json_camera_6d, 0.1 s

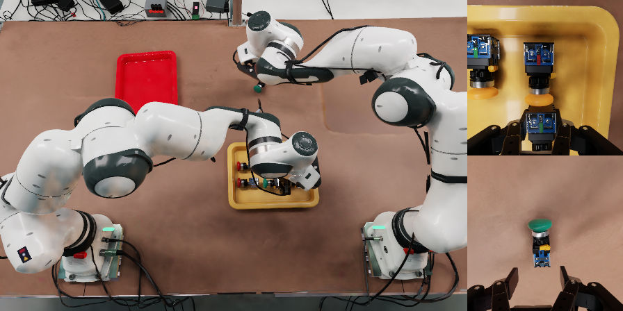R 134 -346 1152, 16 14 98, -84 -51 21, 61. L 173 101 1027, -1 39 92, 3 92 -39, 38. Camera 1032, -1 -35 -94
{"right": {"position": [0.134, -0.346, 1.152], "rotation": [-0.526, 0.850, -0.040, -0.836, -0.507, 0.207], "gripper": 0.061}, "left": {"position": [0.173, 0.101, 1.027], "rotation": [0.999, -0.027, 0.025, 0.035, 0.920, -0.390], "gripper": 0.038}}

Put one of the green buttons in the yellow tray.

{"right": {"position": [0.127, -0.341, 1.184], "rotation": [-0.516, 0.855, -0.047, -0.845, -0.498, 0.196], "gripper": 0.062}, "left": {"position": [0.176, 0.098, 1.036], "rotation": [1.000, -0.025, 0.007, 0.026, 0.937, -0.349], "gripper": 0.000}}
